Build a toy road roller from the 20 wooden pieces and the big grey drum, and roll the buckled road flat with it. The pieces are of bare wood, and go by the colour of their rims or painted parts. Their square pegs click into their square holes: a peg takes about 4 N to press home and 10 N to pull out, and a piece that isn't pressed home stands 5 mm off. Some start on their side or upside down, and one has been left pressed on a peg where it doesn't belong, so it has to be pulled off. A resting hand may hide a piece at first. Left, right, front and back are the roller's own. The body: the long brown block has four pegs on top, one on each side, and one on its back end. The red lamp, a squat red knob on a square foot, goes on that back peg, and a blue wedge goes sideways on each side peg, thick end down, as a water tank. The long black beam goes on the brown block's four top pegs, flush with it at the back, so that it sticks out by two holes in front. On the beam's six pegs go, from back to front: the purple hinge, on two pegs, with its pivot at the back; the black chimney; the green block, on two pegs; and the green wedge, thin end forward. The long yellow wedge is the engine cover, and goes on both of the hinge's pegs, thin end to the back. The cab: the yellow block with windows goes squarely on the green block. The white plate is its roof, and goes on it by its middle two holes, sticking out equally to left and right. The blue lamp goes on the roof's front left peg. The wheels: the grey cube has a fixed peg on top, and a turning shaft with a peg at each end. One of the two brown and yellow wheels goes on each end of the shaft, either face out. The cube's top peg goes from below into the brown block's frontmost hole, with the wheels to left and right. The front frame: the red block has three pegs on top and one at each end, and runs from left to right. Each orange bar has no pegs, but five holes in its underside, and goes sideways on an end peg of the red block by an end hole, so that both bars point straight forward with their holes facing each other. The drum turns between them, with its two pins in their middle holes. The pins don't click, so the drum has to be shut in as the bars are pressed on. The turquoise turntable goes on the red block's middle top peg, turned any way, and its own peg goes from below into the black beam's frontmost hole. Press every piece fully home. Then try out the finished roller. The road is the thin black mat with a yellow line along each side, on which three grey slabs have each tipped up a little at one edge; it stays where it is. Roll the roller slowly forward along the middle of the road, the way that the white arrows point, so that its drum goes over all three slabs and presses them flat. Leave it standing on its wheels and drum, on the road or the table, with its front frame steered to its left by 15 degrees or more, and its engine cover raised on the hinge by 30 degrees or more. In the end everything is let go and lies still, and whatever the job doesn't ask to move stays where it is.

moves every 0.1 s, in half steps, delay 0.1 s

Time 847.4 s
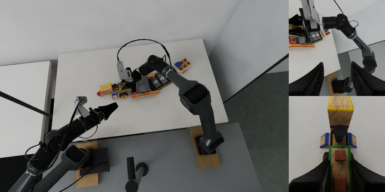C567 R465700348434575489475492596031 L468649303571532563550415486049

R508496448481486500490
R508496448481486500490
R509496451483488501490
R509496453484488499490
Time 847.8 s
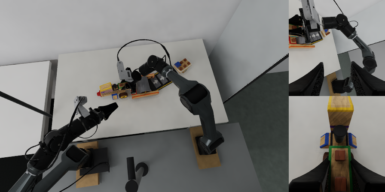C567 R465700348434574488475492596031 L468649303571532563550415486049

R509496461487488498490
R509494468491490499490
R504494479496494499490
R501494491
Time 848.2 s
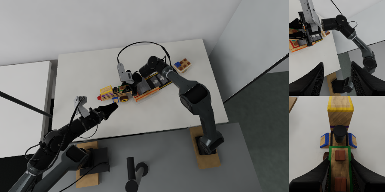C567 R466701343435574481471499596031 L468649303571532563550415486049

R498492496
R499494497
R498494499
R498496499
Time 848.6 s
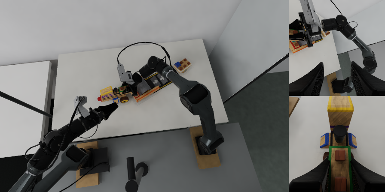C567 R467700342435574481470499595031 L468649303571532563550415486049

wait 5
R499504502
R499510502
R499508502
R499508502
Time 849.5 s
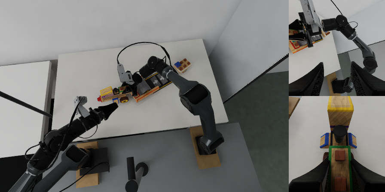C567 R467700342435574480470499595031 L468649303571532563550415486049

R498506503
R498506503
R498506503
R499506504
R499506504
R499506504
R499504504
R499504504
R501504503
R499504502
